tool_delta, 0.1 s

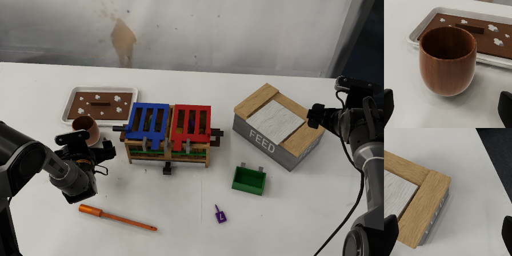R 347 587 501, 25 73 64, 93 0 -36, 98. L -301 755 557, -23 46 86, 97 1 26, 99. Camera 821, 0 77 64, 100 0 0

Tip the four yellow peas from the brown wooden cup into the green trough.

R518512494500510500501 L510501505499505499501
